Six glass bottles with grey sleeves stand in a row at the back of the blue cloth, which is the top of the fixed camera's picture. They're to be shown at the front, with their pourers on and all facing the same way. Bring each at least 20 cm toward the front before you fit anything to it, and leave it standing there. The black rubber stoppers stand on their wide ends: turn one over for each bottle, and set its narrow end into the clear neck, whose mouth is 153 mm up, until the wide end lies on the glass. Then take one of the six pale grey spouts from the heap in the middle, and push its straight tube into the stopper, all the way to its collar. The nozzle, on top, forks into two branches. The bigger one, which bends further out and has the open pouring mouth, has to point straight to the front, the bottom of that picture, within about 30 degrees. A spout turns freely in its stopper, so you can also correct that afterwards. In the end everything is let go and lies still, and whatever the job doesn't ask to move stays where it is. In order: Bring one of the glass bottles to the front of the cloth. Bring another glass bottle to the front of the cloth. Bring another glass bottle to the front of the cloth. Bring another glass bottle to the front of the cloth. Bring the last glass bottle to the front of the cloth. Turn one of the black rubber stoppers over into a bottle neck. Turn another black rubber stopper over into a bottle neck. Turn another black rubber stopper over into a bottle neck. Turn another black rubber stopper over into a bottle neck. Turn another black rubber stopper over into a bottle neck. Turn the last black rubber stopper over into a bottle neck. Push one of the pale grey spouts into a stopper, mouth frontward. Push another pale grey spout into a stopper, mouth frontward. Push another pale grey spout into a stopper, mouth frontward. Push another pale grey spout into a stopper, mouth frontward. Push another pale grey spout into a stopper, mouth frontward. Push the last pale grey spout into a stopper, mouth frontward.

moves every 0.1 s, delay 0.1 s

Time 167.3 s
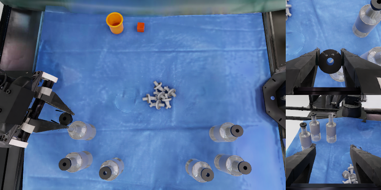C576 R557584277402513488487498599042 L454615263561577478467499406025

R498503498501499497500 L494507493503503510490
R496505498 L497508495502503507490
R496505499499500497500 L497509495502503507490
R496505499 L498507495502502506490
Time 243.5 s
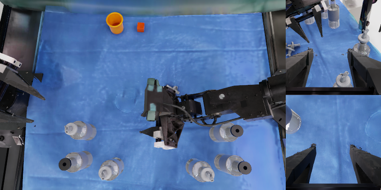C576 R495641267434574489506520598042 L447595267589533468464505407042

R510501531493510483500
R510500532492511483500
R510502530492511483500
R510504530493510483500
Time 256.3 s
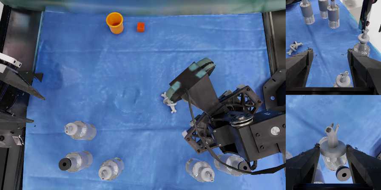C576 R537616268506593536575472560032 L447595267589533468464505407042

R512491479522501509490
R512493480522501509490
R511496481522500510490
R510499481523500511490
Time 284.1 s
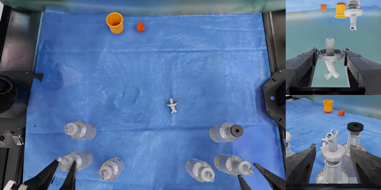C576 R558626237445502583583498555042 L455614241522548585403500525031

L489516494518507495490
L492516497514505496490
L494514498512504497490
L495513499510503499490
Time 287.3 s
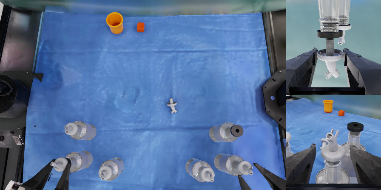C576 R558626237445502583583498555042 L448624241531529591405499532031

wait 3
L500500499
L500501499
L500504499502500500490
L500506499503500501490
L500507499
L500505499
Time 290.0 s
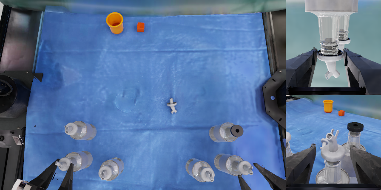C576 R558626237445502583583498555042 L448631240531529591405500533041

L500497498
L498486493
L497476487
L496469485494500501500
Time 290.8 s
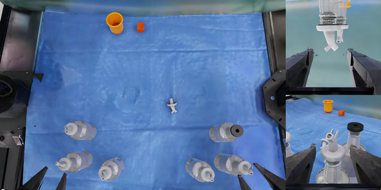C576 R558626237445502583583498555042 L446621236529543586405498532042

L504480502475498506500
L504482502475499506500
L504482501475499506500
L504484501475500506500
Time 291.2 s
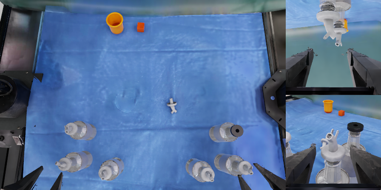C576 R558626237445502583583498555042 L446617236523566571405499531042

L504485501475500506500
L504487502475499506500
L503490503476499506500
L503493504476499506500
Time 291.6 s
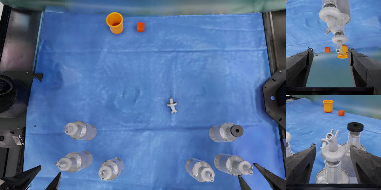C576 R558626237445502583583498555042 L447614237516585550405500531042

L503495503476499506500
L503500503476498506500
L503503502476498506500
L503505502479497505500
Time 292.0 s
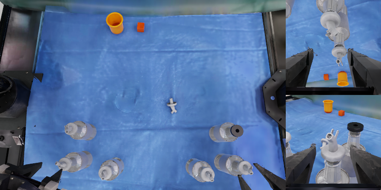C576 R558626237445502583583498555042 L447615238508596526405500530042

L503505501483497504500
L503505500486497503500
L502504500488498503500
L502504500489498502500
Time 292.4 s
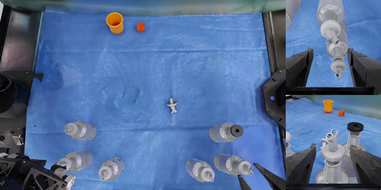C576 R558626237445502583583498555042 L447618238502599510404500527042

L503504500490498502500
L503502500492498501500
L503499500495499500500
L502497499497499499500
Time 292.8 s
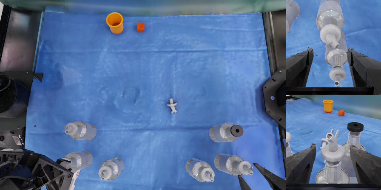C576 R558626237445502583583498555042 L448620239500600503403499525042

L502497498
L502496498
L501496498
L502497499
L502498499
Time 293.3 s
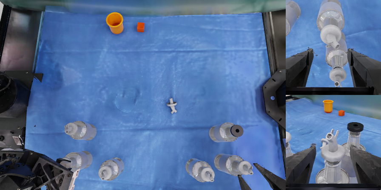C576 R558626237445502583583498555042 L448619238500600501403500524042

L502498500
L501498500
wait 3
L500509498
L499517498
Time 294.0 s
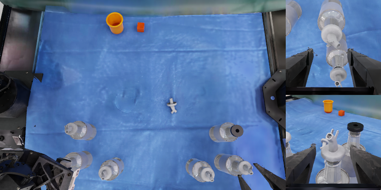C576 R558626237445502583583498555042 L448619238501600500403501524042

L498522498
L496522499
L496521500
L496519500502500502500
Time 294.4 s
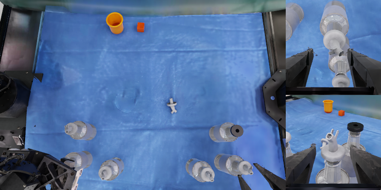C576 R558626237445502583583498555042 L448624238502600499403503524042

L496517500
L496516500
L496513500
L496513500502501502500
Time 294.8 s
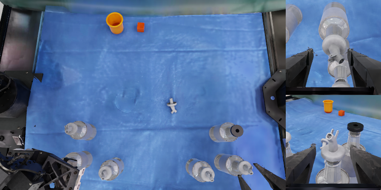C576 R558626237445502583583498555042 L448627238502600499403502524042

L496514500
L496513500
L496510500
L496508500
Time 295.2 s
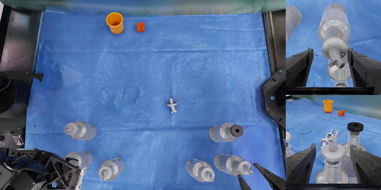C576 R558626237445502583583498555042 L449629238502600499403502524042

L496507500
L496507500
L496507500
L497505500
L498503500
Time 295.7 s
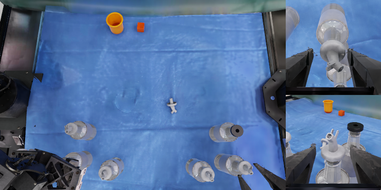C576 R558626237445502583583498555042 L448631238501600500403501525042

L499502501
hold
hold
L500500500500499500460
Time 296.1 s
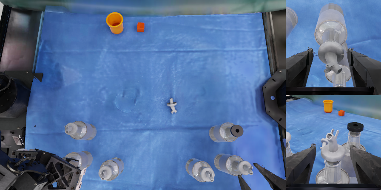C576 R558626237445502583583498555042 L447631238501600501403500525042

L500500500500499500460
L500500500500500500470
L500500500500500500470
L500500500500500500470
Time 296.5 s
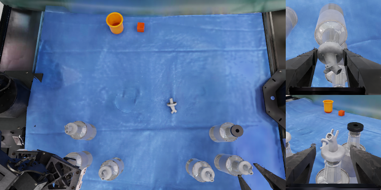C576 R558626237445502583583498555042 L447631238501600501403500524031

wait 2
L500500500500497500490
L500499500500493500490
L500499500500487500490
L501499500500483500490
L500499499500480500490
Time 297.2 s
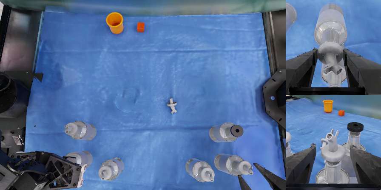C576 R558626237445502583583498555042 L447631238500600501401500510031

L501499500500479500490
L501499499499478500490
L501499499499479500490
L501499499499478500490
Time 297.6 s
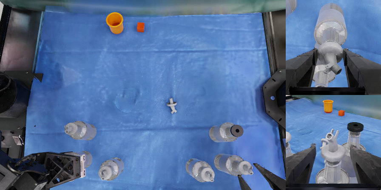C576 R558626237445502583583498555042 L447631238500600501401500483031

L502499500500478500490
L502499499500478500490
L502499499500478500490
L502499499499478500490
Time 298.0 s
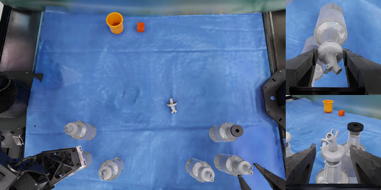C576 R558626237445502583583498555042 L447631238500600501410500457031

L502499499499479500490
L502499500500478499490
L503499500500478499490
L503499500500478499490
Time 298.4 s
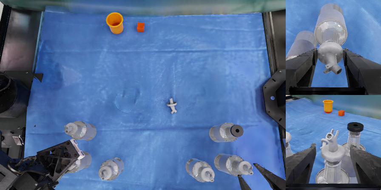C576 R558626237445502583583498555042 L447631238500600501425500434031

L503499500500479499490
L503499500500479500490
L502499500500478500490
L503499500500478499490
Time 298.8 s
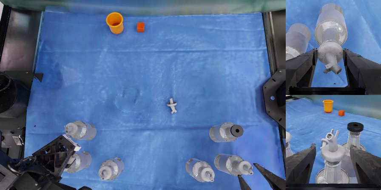C576 R558626237445502583583498555042 L447631238499600501445500416031

L503499501500478499490
L503499500500478499490
L503499501500478499490
L503499501500478500490
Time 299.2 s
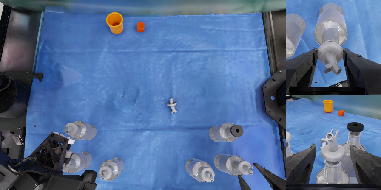C576 R558626237445502583583498555042 L447631238499600501471500404031

L503499501500478500490
L503499501500478499490
L503499501500478499490
L503499501500479499490
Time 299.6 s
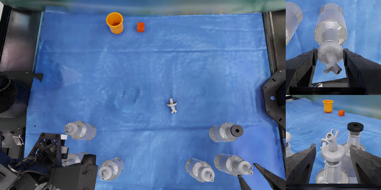C576 R558626237445502583583498555042 L447631238499600500498500400031

L503499502500479500490
L503499502500484500490
L503499502500488499490
L503499502501493499490
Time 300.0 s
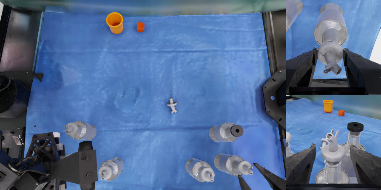C576 R558626237445502583583498555042 L447631238499600500518500402031

L503499502501497499490
L503499502
L503499502
L502499502
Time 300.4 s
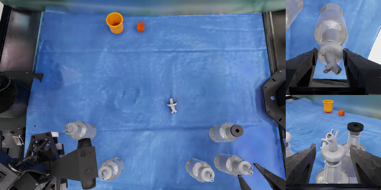C576 R558626237445502583583498555042 L447631238500600500521500402031

L502499502
L502499501
L502499501
L502499501
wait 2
R500485499 L501499500500499500514
R500471499 L501499500499499500513
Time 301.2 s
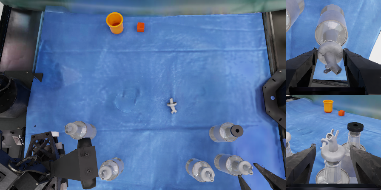C576 R558624237445501583583497555042 L447631238500600501521501402036

R500459498 L501499500499500500511
R500470498
R499469499 L499499498
R499464499 L500498498
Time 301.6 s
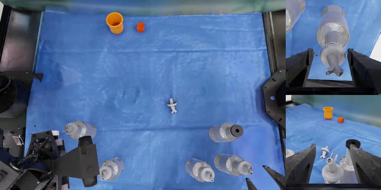C576 R558615237444501583583497556042 L448631239499600501522501402042

R499456500 L500498499
R499469500 L500498498
R499462500 L500488499
R498452500498500500500 L500477499
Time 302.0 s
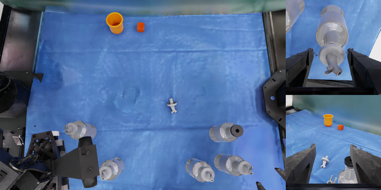C576 R558600237444501583583496556042 L448629238499600500521500402042

R494452505493499499500 L499467504498501498500
R491462510488498498500 L499461508496501495500
R485479516483498496500 L499468517494502490500
R481491519480497494500 L500476524491503486500
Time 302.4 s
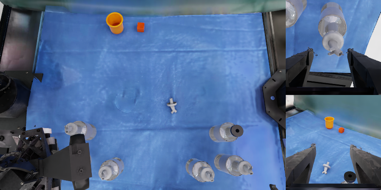C576 R556590240444512582582500557042 L448619240505600496519495402042

R479501521479497493500 L500485530491503483500
R478506522479497492500 L499490531491503481500
R477513524480498492500 L498493530492502481500
R476519526480499492500 L499493529493502480500
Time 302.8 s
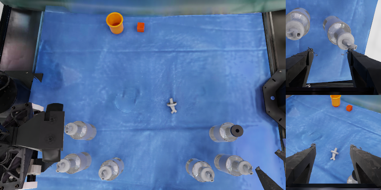C576 R548591248444538574581507558042 L448613250527595484511480403042

R483515518487499494500 L498498519496501488500
R484518516489500494500 L499499517498500489500
R483524516488500494500 L499499517498500488500
R482525518488501494500 L500498518498500488500
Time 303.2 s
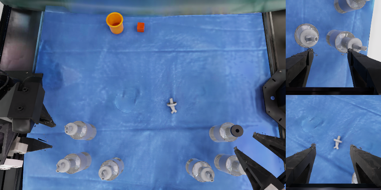C576 R542597255448554566582511556042 L447610256543588479506474404042

R482528519489502494500 L500499518499499488500
R483532518490503494500 L500500518500499488500
R482535518489503493500 L500499518500499487500
R487524512493502495500 L501501513500499492500
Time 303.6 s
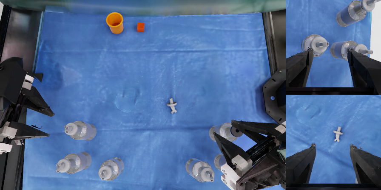C576 R536606262455566560586513550042 L447607262557579478502472404042

R488527511494502495500 L501502513501498492500
R487534511494503493500 L500502514501498490500
R484541515492504492500 L501500516501499488500
R488530512495503495500 L501502513501499492500
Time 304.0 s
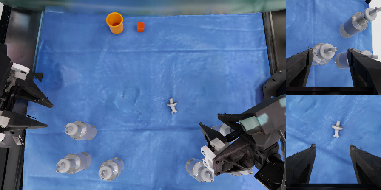C576 R532616268463575555589513544042 L447605268569569479499472404042

R489530510495503495500 L502502512502498492500
R489535509494503494500 L501501513502497491500
R486542513493504493500 L501500516503497489500
R490531511495503495500 L501502512502498493500
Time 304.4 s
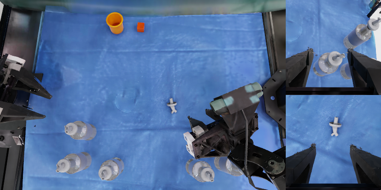C576 R528626272469581550592511538042 L447603272578560482498474403042

R491532510495504495500 L502502512503497493500
R490536509494504495500 L502502513503497491500
R489543512493505494500 L501501515504497490500
R492532510495503495500 L501503513503497494500
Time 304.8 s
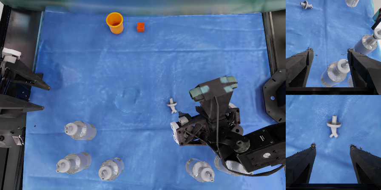C576 R525636275475585546594510532042 L446601276585551486498478403042

R494529508496503496500 L502504509502497497500
R493529506496503496500 L502505505501498498500
R493530507495503496500 L502504504501499498500
R494526507496503497500 L502505504501499499500
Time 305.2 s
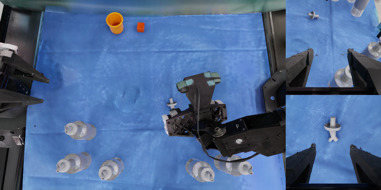C576 R523644279481588543596507527042 L446600278588547489498480402042

R494521504496502498500 L502506504501498499500
R496516501497501498500 L502506503
R496514501 L502506501
R496512501499501498500 L502507500
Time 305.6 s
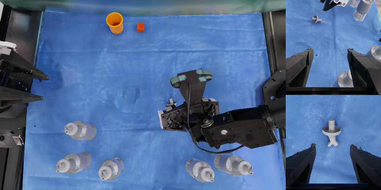C576 R522649280484590541597506524042 L446600280589544491500480402042

R496512501498501499500 L502507499
R495511501 L503507499
R494509501498501500500 L503507499
R495510501 L502506499
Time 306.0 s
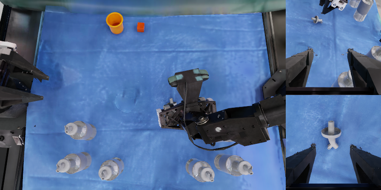C576 R521653281486591540597506523042 L446600280589545491500481402042

R496508500 L501505500
R496504499 L501503500
R496502498 L501502500
R497503498
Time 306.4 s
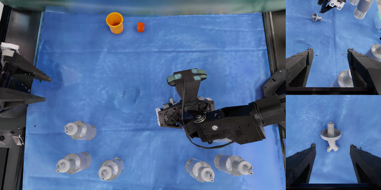C576 R521654282486591539597505522042 L447602280588546491500480402042

R497503499
R496502498
R497501498
R497500499
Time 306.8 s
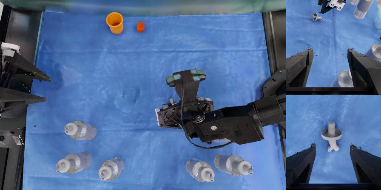C576 R521654281486591539597505522042 L447602280588546491500481402042

hold
hold
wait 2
R500509502505501501500
R500517503511501502500
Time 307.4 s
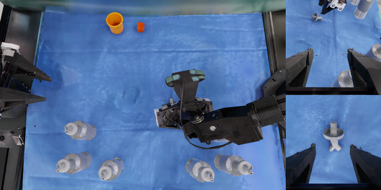C576 R520655282486590540597506522042 L447602280588546491500481402042

R501515501510500501500
R502515499508498501500
R502515502507499501500
R502515503506499500500
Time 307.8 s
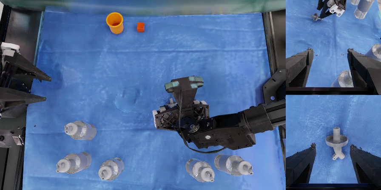C576 R518660283483585549597507521042 L447602280588546491500481402042

R504514503504499499500
R504511503503499499500
R504510503
R504510504
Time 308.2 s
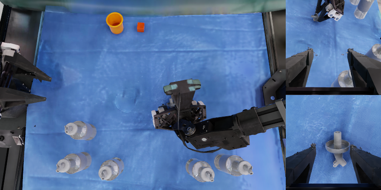C576 R517663284482584552597507522042 L447602280588546491500481402042

R505508504
R505508504
R505508506
R505506505
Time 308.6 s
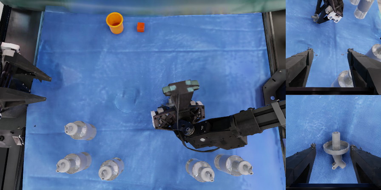C576 R517665284482584552597507523042 L447602280588546491500481402042

R506505505
R506503503
R506503502
R506503503
R506503503
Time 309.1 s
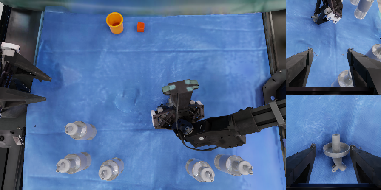C576 R517666285482584552597507523042 L447602280588546491500481402042

R505502502
R503501501
hold
hold
